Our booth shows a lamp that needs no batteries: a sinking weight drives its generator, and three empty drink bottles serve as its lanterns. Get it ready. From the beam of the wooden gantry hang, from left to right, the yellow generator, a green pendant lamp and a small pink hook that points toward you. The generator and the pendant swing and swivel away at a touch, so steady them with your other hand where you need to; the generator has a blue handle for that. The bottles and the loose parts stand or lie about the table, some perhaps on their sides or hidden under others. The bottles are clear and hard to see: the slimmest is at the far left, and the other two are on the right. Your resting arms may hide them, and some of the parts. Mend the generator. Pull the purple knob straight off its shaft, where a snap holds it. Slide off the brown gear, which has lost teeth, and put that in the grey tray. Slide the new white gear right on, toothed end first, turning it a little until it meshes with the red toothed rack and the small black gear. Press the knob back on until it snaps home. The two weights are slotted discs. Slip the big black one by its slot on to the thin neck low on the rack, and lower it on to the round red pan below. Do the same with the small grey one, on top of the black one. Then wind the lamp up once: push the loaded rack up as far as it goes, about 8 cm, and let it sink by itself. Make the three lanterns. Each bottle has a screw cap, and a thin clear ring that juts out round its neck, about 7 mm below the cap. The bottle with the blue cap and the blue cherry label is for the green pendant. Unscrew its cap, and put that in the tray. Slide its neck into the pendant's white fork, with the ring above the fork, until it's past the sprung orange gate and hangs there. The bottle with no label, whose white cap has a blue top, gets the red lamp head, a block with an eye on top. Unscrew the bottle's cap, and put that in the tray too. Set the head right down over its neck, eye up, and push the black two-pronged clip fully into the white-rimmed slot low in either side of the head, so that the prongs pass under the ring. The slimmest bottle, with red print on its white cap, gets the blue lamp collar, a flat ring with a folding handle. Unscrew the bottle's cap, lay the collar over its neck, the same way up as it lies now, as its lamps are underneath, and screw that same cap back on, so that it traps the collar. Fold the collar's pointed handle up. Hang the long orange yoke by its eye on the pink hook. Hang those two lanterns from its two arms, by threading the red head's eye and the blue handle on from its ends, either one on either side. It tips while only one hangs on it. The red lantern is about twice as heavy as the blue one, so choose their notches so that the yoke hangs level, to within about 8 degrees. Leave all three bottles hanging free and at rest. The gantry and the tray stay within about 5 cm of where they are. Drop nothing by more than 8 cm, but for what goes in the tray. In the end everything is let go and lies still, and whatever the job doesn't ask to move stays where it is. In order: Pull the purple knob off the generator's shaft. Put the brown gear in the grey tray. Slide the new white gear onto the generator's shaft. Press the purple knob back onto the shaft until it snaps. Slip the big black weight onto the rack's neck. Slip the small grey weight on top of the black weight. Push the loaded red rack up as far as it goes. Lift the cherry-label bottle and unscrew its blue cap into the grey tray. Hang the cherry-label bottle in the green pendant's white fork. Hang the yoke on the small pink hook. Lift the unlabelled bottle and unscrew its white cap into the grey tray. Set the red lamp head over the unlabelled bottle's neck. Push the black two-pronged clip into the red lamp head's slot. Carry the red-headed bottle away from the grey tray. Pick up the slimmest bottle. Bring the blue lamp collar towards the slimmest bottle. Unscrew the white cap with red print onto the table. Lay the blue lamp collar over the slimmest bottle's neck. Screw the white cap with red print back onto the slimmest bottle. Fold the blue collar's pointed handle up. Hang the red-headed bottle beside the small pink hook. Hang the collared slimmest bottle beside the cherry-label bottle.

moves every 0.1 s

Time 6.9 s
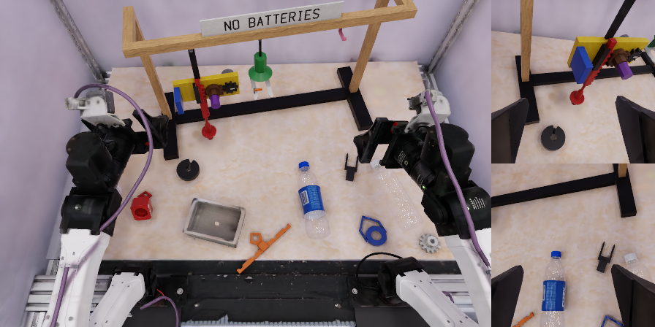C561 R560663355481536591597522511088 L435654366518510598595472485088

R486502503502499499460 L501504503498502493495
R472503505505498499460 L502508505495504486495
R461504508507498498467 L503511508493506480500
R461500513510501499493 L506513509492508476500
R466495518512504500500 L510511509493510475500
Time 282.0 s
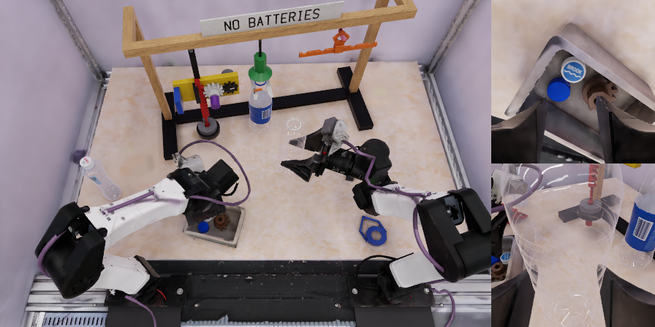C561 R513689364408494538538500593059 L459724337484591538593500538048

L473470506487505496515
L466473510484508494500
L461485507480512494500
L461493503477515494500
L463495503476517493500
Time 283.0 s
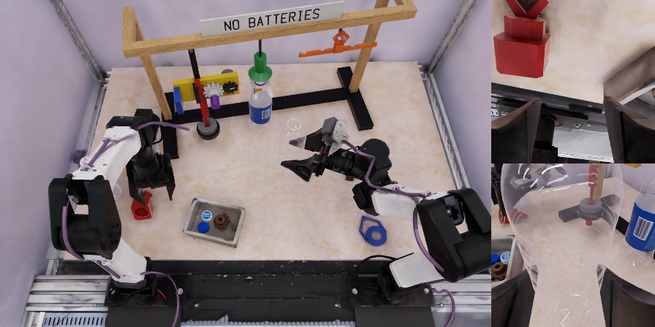C561 R513689364408494538538500593059 L427717345496600491597506525063

L480493500486512493500
L478493503486510493500
L482495502490507495500
L486495499491507495500
L490493498492506495500
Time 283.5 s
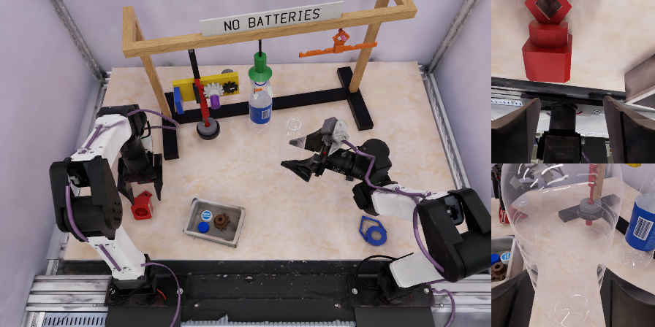C561 R513689364408494538538500593059 L420717346499598478599504516063

L489493501492505496500
L489495502492504496500
L490495500493503496500
L491495500493503497500
L490495500494503497500
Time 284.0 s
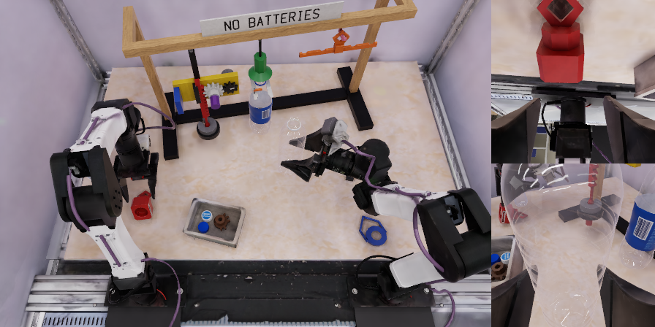C561 R513689364408494538538500593059 L416716347501596471599503512063

L491495500494503497500
L493495500495503498500
L496495499496502498500
L498495499497501499500
L498495499
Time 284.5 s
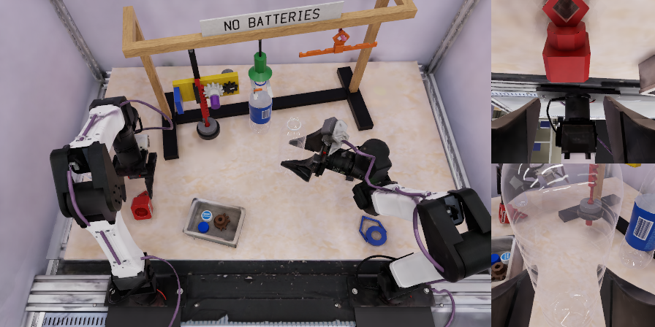C561 R513689364408494538538500593059 L414716347502595468599501510063

L498495499
L498496500
L499497499
L499498499
hold
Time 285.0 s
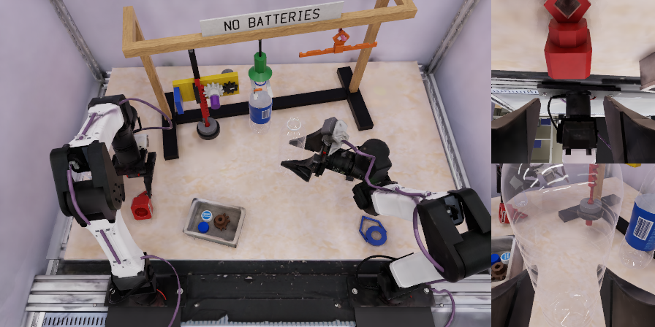C561 R513689364408494538538500593059 L414715347502594467599501510063

hold
hold
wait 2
L499515499498500499500
L498527498496500499500
L498530498495500499500
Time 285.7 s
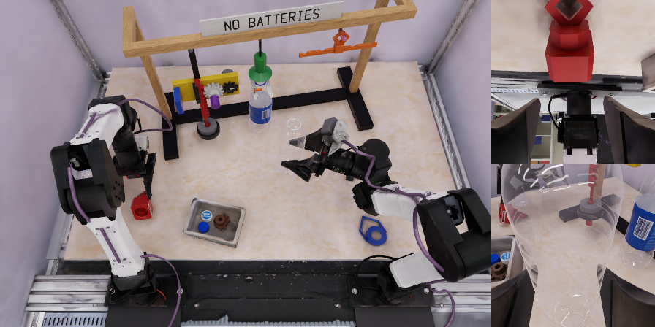C561 R513689364408494538538500593059 L413718346503593463599501510063

L499533496496500499500
L499529497
L499527497500500500500
L499523498
L500521498
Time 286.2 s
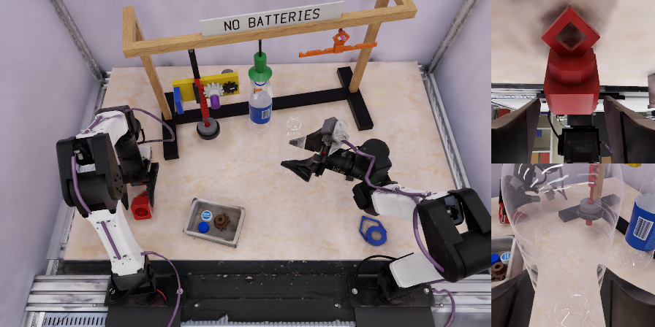C561 R513689364408494538538500593059 L413726345504591459599500510063

L500518497
L501516496
L501515496
L501515496
L501515496
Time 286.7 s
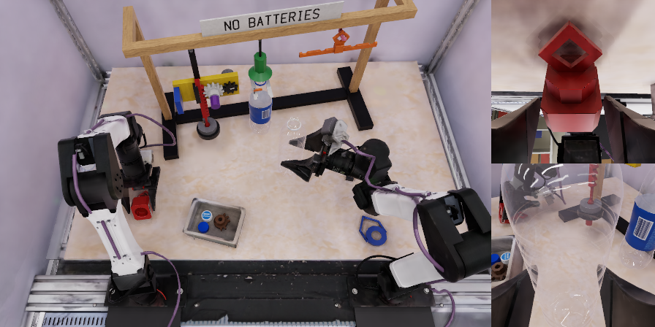C561 R513689364408494538538500593059 L413730343504591459599500510063

L500513497
L500511497
L500508498
L500507498
L501506498
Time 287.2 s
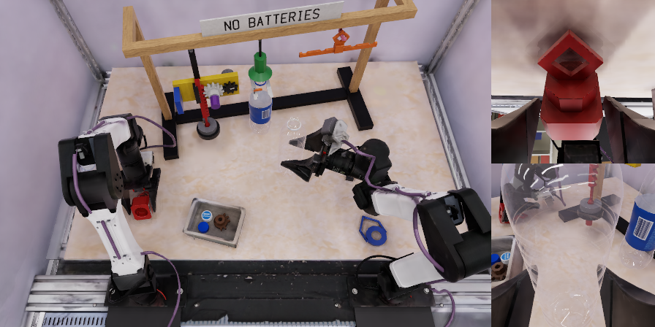C561 R513689364408494538538500593059 L413732343504592460599500510063

L501506498
L501505498
L500503499
hold
hold
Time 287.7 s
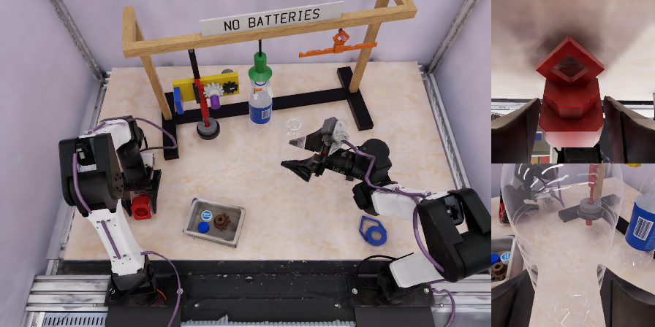C561 R513689364408494538538500593059 L413733343504592460599500510063

hold
hold
hold
L500500499499500500460
L500500499499500500460
L501500499499500500460
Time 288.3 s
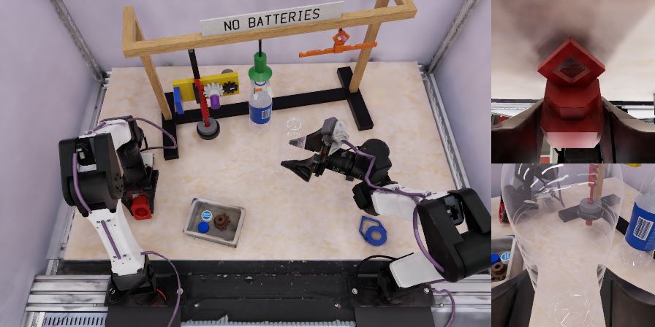C561 R513689364408494538538500593059 L413733343504592461599501510048

L501500499499500500460
L501500499499500500460
L501500499499500500460
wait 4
R492502501500502500490 L501485500500500500490
R484503502500503500490 L501470500501500500490
R480504503500504500490 L501461500
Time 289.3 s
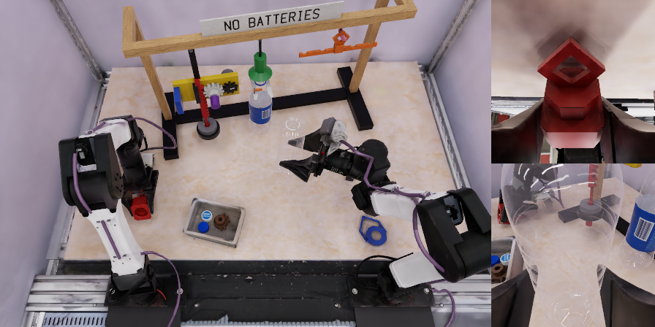C561 R511689363408494538538500592059 L413732343504591459599500510048

R474506505500506500490 L506450504509501498490
R473506510501508500490 L511443507517503496490
R479504510501508500490 L511449505517503496490
R478503512502509500490 L516453508521505494490
R476501512503510501490 L519460510522506493490
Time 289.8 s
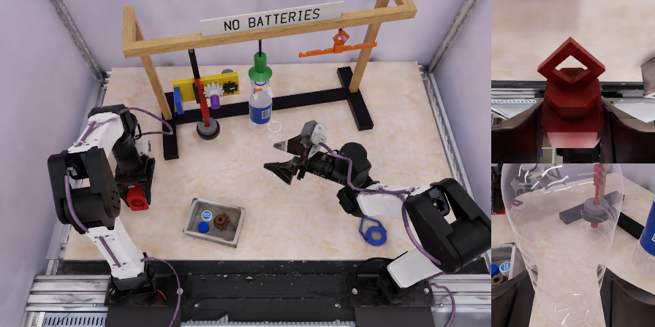C561 R502693364409496542542503591059 L415718344505596473600497508048

R469502512504510501490 L522462511525507492490
R467503511504511501490 L523460513528507492490
R469501513504512501490 L524461514530508491490
R470498514505512502490 L524464516531508491490
R470497514505512502490 L524466518531508491490
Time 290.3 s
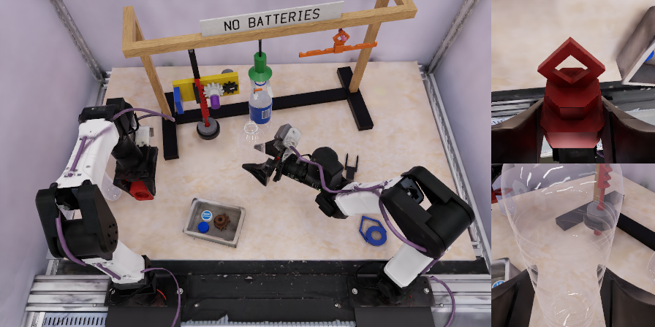C561 R489696366413497549549503587059 L422706346511599499599489499048

R470498513504512502490 L524466520532508491490
R470499512504512502490 L524464522533508491490
R470498512504512502490 L525463523534508490490
R480497510504510501490 L525461524535509490490
R490496508504507501490 L526460525536509490490
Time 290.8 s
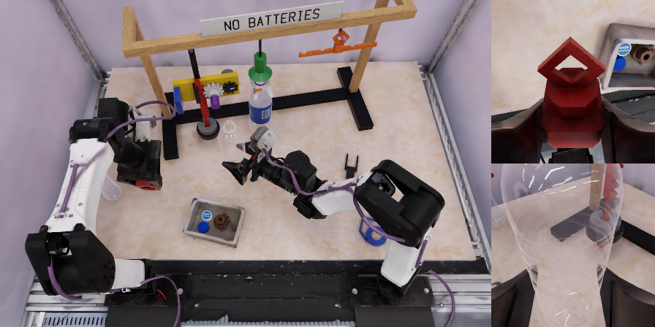C561 R478698368418496557557502582059 L428697349520595525598483488048

R499495506504505501490 L526458526537509490490
R500495504504504501490 L527456527537510490490
R499495503503503501490 L527454528538509490490
R499495502503502501490 L527452529538509490490
R498496501503501501490 L527450529539509490490
